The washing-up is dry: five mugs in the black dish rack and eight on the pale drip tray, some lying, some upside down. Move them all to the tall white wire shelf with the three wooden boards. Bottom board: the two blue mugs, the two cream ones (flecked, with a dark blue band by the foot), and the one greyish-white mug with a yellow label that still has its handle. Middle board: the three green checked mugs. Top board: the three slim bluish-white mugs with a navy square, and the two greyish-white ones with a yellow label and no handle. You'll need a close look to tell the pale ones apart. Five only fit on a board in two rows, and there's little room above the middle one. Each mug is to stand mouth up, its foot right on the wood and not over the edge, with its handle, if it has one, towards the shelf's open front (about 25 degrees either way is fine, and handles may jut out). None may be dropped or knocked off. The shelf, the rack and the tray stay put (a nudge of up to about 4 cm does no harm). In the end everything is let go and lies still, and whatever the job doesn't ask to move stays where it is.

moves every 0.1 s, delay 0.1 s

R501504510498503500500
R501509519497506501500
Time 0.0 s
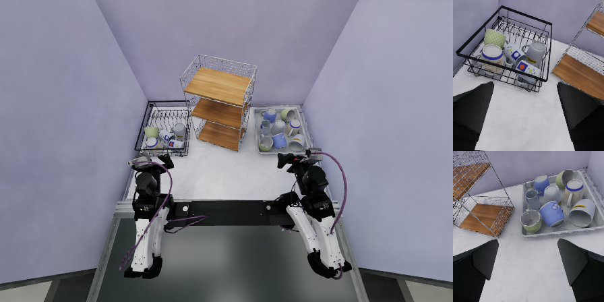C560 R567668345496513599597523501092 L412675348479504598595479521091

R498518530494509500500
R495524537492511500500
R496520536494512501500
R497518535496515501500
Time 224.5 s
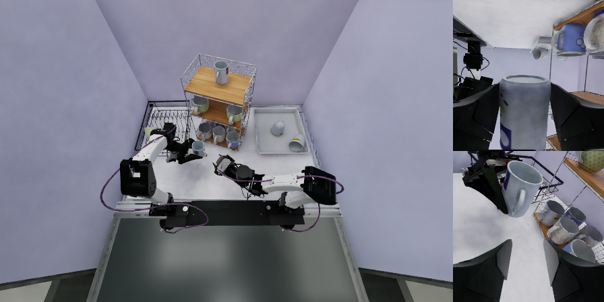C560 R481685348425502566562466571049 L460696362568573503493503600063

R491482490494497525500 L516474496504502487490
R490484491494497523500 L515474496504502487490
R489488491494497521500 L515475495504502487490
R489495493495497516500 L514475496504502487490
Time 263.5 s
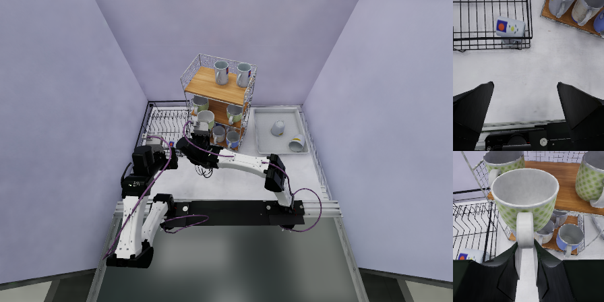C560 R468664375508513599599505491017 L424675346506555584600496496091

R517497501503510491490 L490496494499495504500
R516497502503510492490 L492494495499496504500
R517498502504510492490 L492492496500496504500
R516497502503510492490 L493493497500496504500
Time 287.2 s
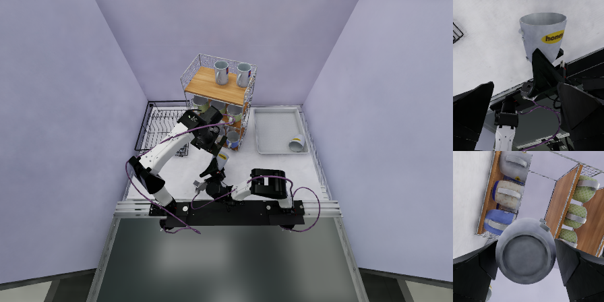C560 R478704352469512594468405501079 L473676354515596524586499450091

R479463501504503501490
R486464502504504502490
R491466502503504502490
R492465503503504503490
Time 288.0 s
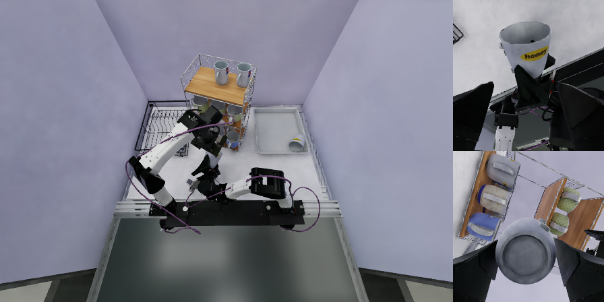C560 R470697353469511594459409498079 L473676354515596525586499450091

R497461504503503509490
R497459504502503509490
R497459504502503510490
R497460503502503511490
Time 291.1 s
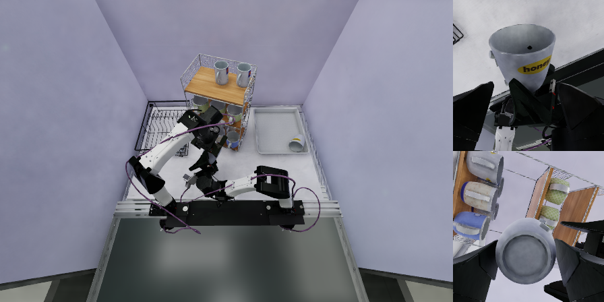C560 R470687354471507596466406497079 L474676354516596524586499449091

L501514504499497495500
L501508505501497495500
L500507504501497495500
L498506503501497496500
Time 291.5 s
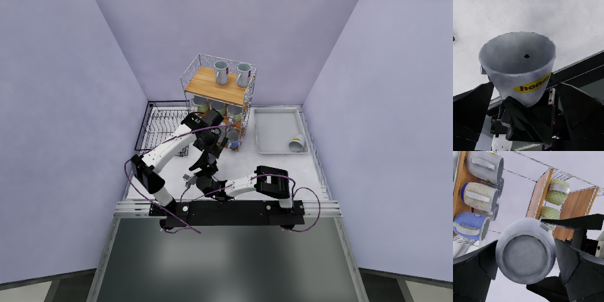C560 R469687354471507595466406497079 L475683355517596522587496450091

L498504502501497496500
L498503501502498496500
L498503500501498497500
L498504500501498498500
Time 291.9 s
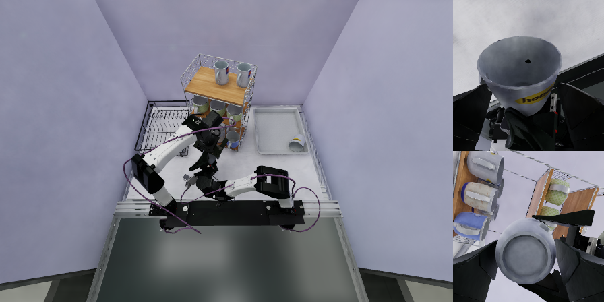C560 R470687354471507595466406497079 L475686356518596521587495451091

L498502500
L497501500
L497500499
L497498498
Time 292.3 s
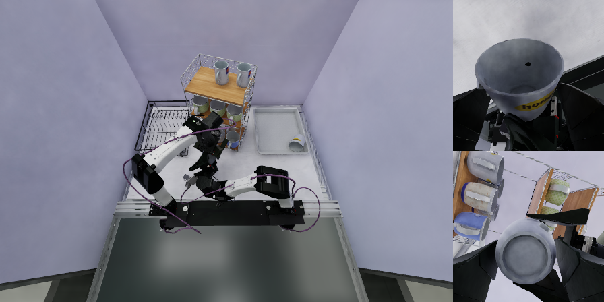C560 R470687354471507595466406497079 L475687356518596522587495451091

L496498498
L496498498
L497497498
L497496499
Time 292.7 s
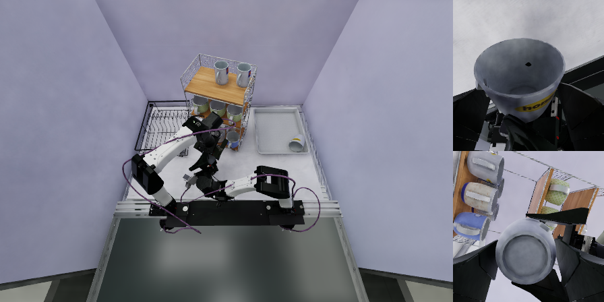C560 R470687354471507595466406497079 L475687356518596522587495452091

L498497500
hold
hold
hold
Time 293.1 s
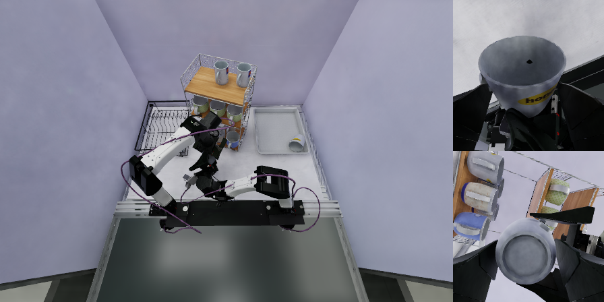C560 R470687354471507595466406497079 L474686356519595523588494453091

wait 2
L500501500499500500460
L500501500499500500460
L501501500499500500460
L501501499499501500460
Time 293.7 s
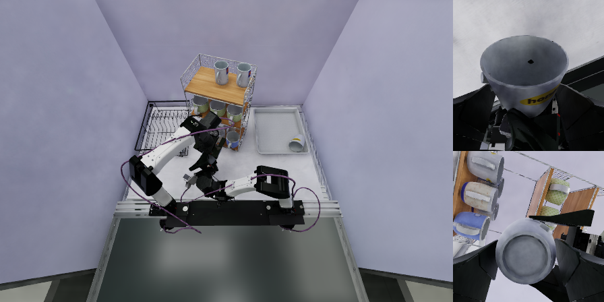C560 R470687354471507596466406497079 L474686356519595523588494453081

L501501499499501500460
hold
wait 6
R499499500500500500514
R499499500500500500514
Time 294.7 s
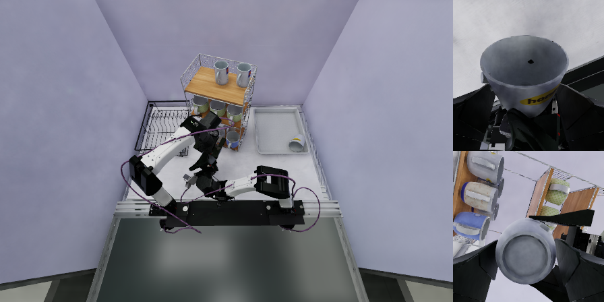C560 R470687354471507596466406497079 L474686356519595523588494453081

R499499500500500500513
hold
L498498503
L498497503503500501490
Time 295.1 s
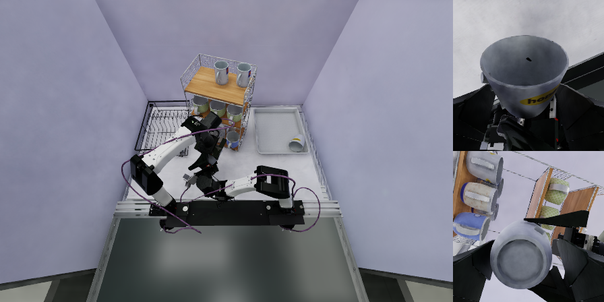C560 R470686354471507596467406497091 L475687355520596520588492452081

L498497503
R503503492500501499500 L498495503
R507505484 L499492502
R511505474 L500490508506499499490
R514505464 L502488515510499498490
R517505472499502499500 L504483524517499496490
R520504486498503500500 L507478530522499494490
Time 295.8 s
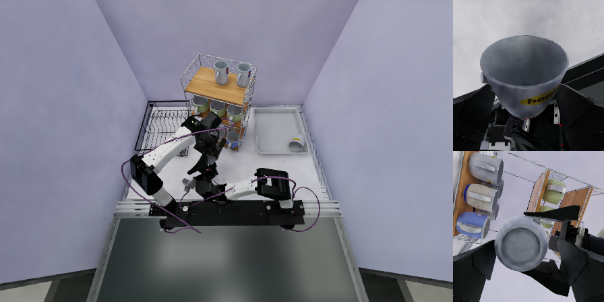C560 R469686346468507595468406496091 L475687356519596522588494452081

R520504499498505500500 L509469534528498492490
R519506503499505500500 L510462533532498491490
R517508504499504499500 L511455529533498491490
R517508505499504499500 L513450527534497491490
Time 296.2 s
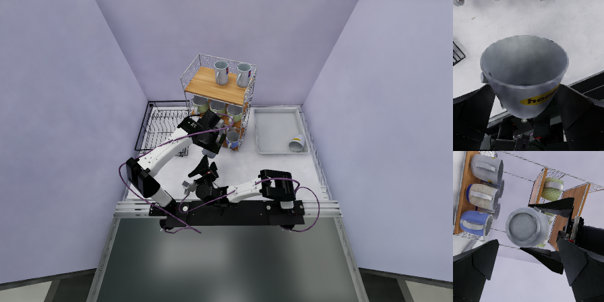C560 R470685345469507595470405497091 L476681364523588543588500453081

R519506510498504501500 L514444523534497490490
R521502514496504503500 L513440520534497489490
R520503512497504502500 L508451517527496490490
R522501519495503504500 L507447516527496489490
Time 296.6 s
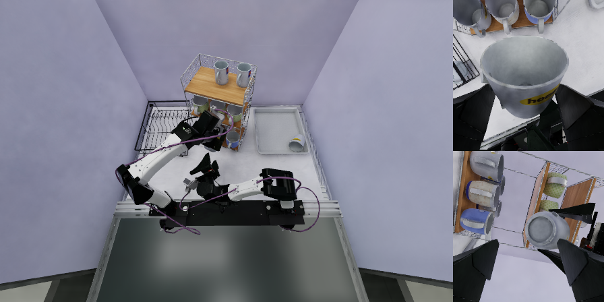C560 R474683349472508596474404500091 L479669367528573562588506452081

R523501524494502504500 L507444515528495489490
R521503524494502503500 L507449514525496490490
R522502524495502503500 L508442513527496488490
R520503522495502503500 L506438513527495487490
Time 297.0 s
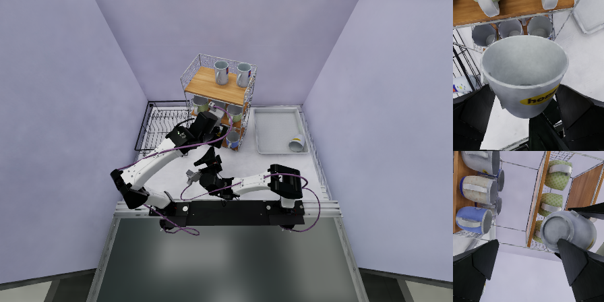C560 R477680355474509596479402504091 L481661368531561573588509454081

R517505517495501502500 L505443512525495488490
R516506515496501502500 L507437512526495486490
R513506512496501502500 L506433514527495485490
R512507510497501501500 L505434513526495485490
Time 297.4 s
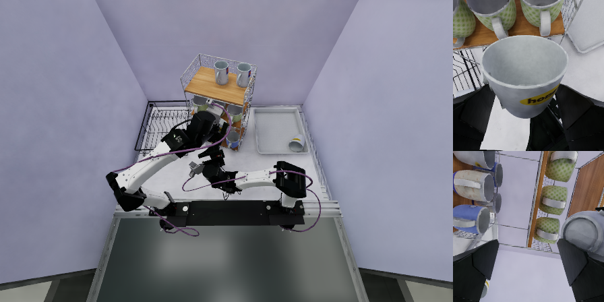C560 R482678362477511597484401507091 L482651370533547582589512457081

R509508505 L505428512526495483490
R507508502 L504423511526495482490
R506508500 L503420510526495481490
R506508499 L503414512526496480490
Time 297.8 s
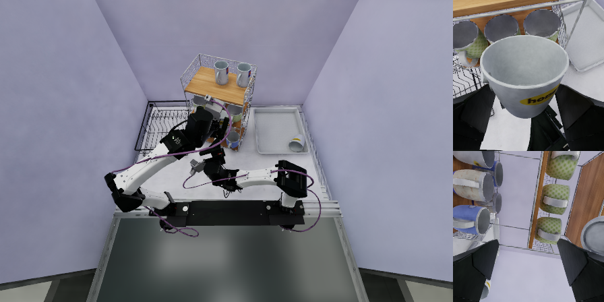C560 R483678363477512597486401508091 L484641373535532588590514459081

R506508499 L501423509522496481490
R506508499 L501419511522497480490
R506508499 L503421512522497480490
R505507499 L502433511519498483490
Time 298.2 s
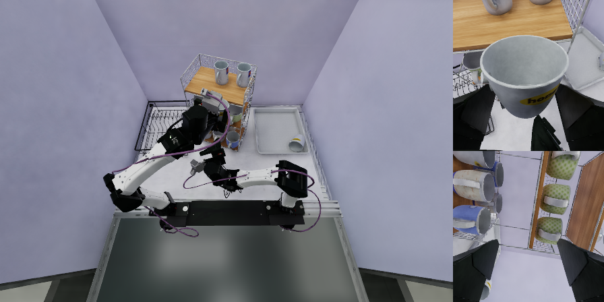C560 R483678363476512596486401509091 L486628375536517592591512462081

R503505500 L507437520518498483490
R501503500 L508442529517498484490
L511443534516498483490
L512451532514499484490
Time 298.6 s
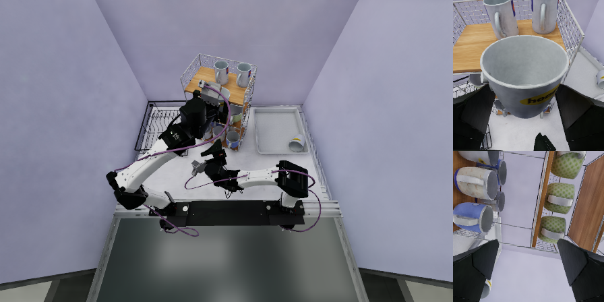C560 R484680363477513596485402510091 L488619383534505594593510466081

L512457524513501486490
L510460518512502486490
L507460515512501487490
L505460511511501487490
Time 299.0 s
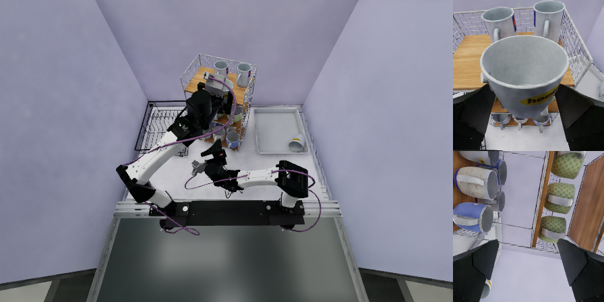C560 R484680363477513596485402510091 L491619390534503594594509466081

L504461509511501487490
L503463507511501488490
L503464506510501488490
L503465507510500488490
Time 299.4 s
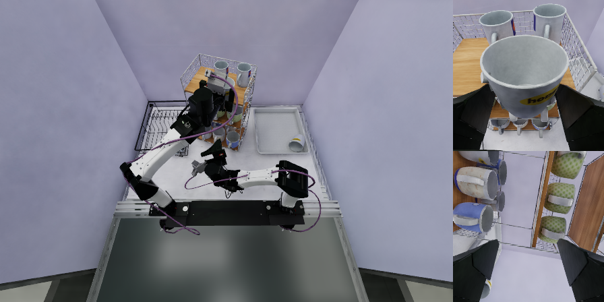C560 R484680363477513596485402510091 L492619393534502594594508466081

L503466508510500488490
L502466506510500488490
L501464504510500488490
L500464501509501488490
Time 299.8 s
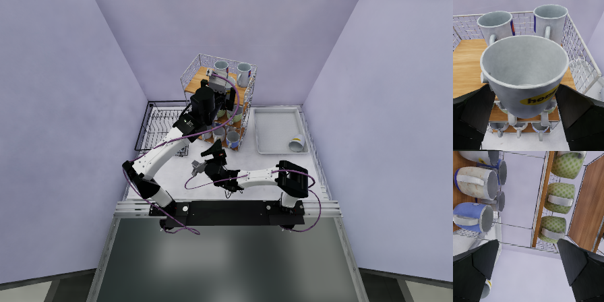C560 R484680363477513596485402510091 L493619395533501594594508467081

L500464500509501489490
L500465500509501489490
L500465500509500489490
L500467500509500489490
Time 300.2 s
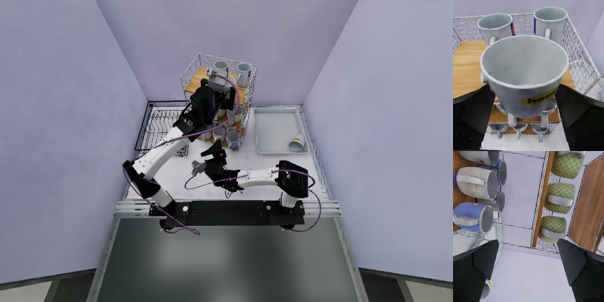C560 R484680363477513596485402510091 L493618396533500594594507467081

L500473500508500490490
L500481500506500493490
L500488500503500495490
L500494500502500497490
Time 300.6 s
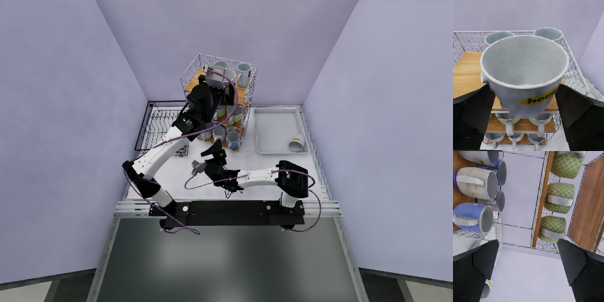C560 R484680363477513596485402510091 L493611396533491594594502467081

L500498500
hold
L500503500
L499504500
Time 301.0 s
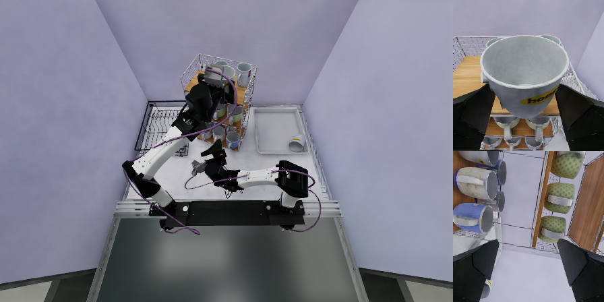C560 R484680363477513596485402510091 L493609396533489594594501467081

L500505500
L500505500
L500505500
L500505500
L500505500
L500504500
L500505500
L500504500
L500504500
L499502499
hold
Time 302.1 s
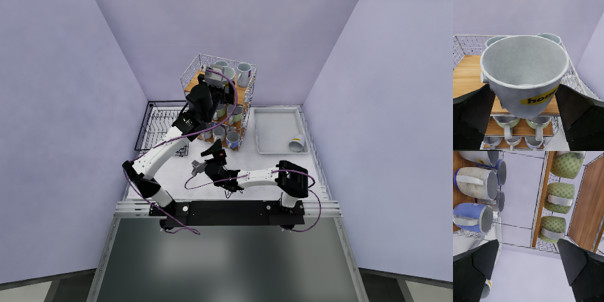C560 R484680363477513596485402510091 L493610396533490594594501467081

hold
hold
L499498499
L499498499
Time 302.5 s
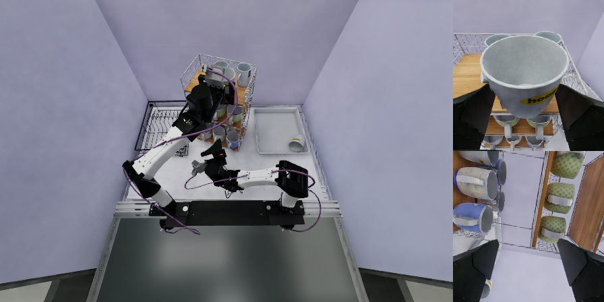C560 R484680363477513596485402510091 L493611396533491594594501467081

L499498499
L502498508
L505498517502501499490
L507505523
L510511525502501498490
L513512521503502498490
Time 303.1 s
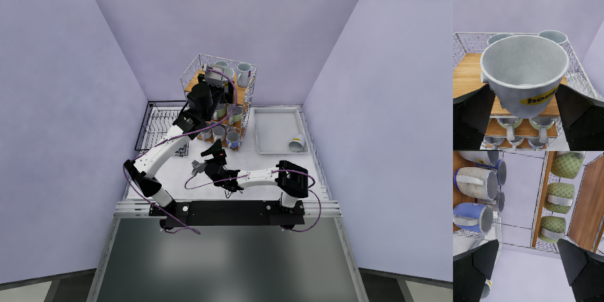C560 R484680363477513596485402510091 L493614401532492595595502469081

L512507513503503497490
L510507509503503497490
L508507507502502498490
L507509506502502498490
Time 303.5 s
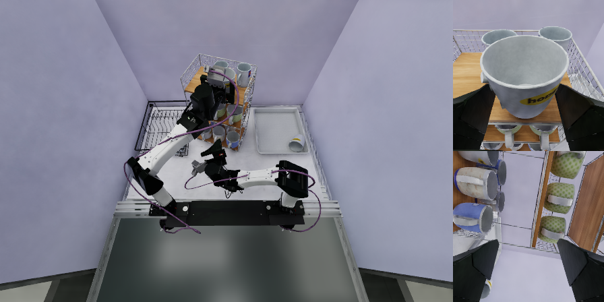C560 R484680363477513596485402510091 L494616403532491594595502468081

L506509505
L506505503502501498490
L504502502502501497490
L503503501
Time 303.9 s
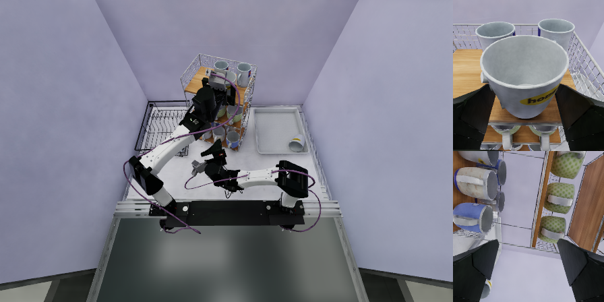C560 R484680363477513596485402510091 L495620404533491594594502467081

L503505501
L502505501
L502505500
L502505500
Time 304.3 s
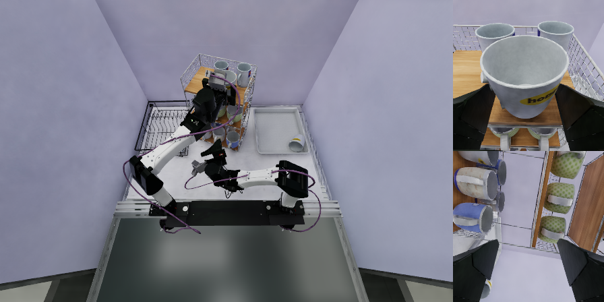C560 R484680363477513596485402510091 L495620404533488594594501467081

L502505500
L502505500
L501505500
L502505500
L502505500
L502505500
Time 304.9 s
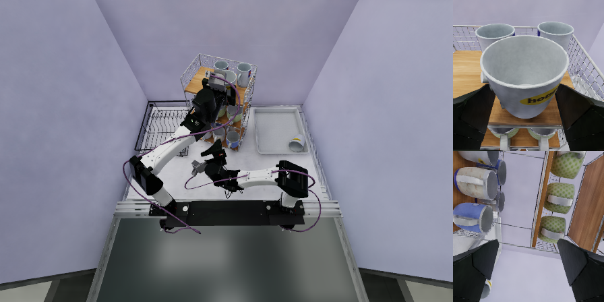C560 R484680363477513596485402510091 L495620404533488594594501467081

L501505500
L501505500
L502505500
L501505500
L501505500
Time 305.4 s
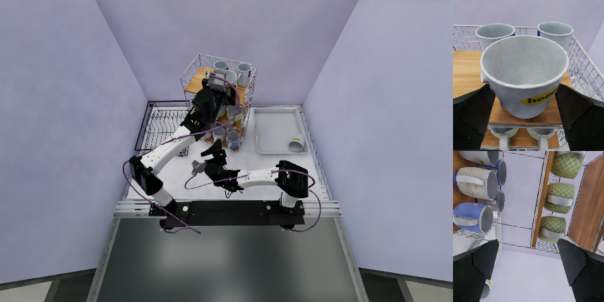C560 R484680363477513596485402510091 L495620404533488594594500467081

L501505500
L501505500
L501505500
L501505501
L501505501
L501504501
L500504501499500502460
L500503501499500502460
L500503501499500502460
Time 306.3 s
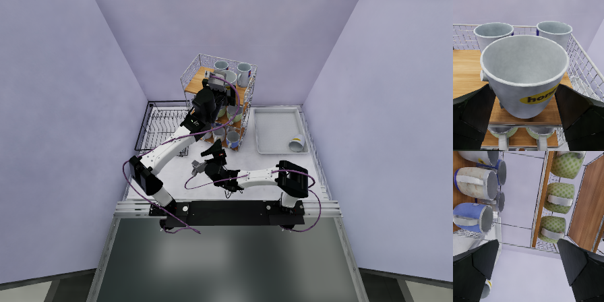C560 R484680363477513596485402510091 L495620404533488593594500466080

L500503501
L500503501
L500503501499500502514
L500503501499500502512
L500503501499500502512
L500497501
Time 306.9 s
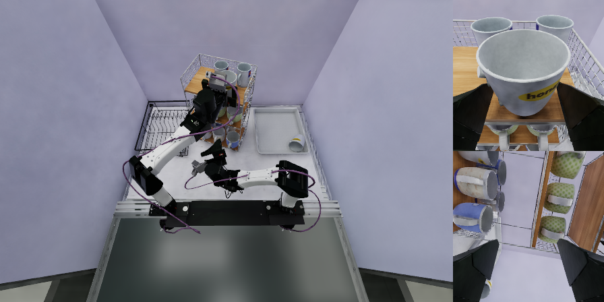C560 R484680363477513596485402510091 L496623404534492594594501466090

L499491501503499498500
L499489501504499497500
L499489501504499498500
L495492492503498498500
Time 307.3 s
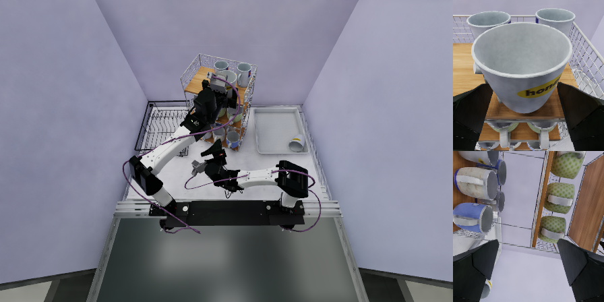C560 R484680363477513596485402510091 L496623404535493594594502465091

L491496482502498498500
L485502469500498498500
L479505458498498497500
L480499459498498496500
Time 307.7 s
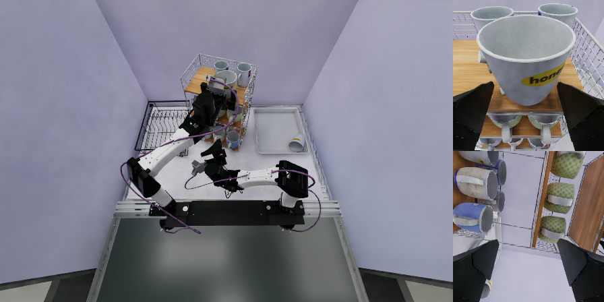C560 R484680363477513596485402510091 L494626400534493594594503466091

L475504466494496492481
L470517475488494490481
L471531482484493491485
L469541486481493491500
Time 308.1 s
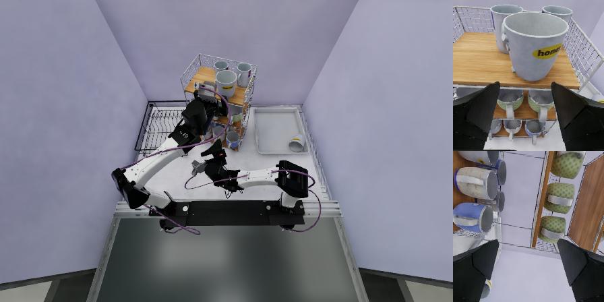C560 R484680363477513596485402510091 L487624390532493595595495468073

L467544490480492490500
L467542493481492490500
L466543495481491490500
L467543495481491489500
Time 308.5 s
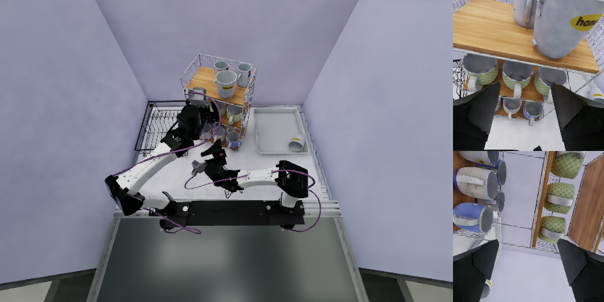C560 R484680363477513596485402510091 L478633388525505597596483476072

L471542495482493491500
L470544495481492490500
L471544495480492490500
L476540495482494491500
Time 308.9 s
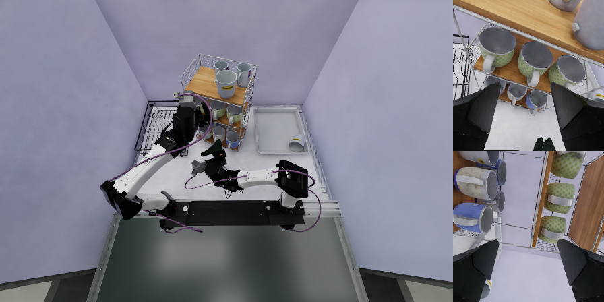C560 R484680363477513596485402510091 L468642388517517597595473488072

L475542495481493490500
L475545494479492490500
L479538493482493491500
L477540493481492491500
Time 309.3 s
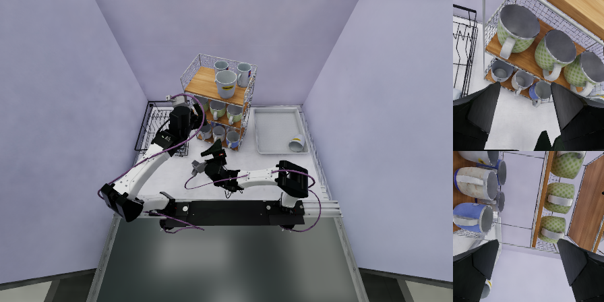C560 R484680363477513596485402510091 L458652389511533594593463502072

L476543493479492490500
L471548494476490489500
L470550494473488488500
L474552494472489488500
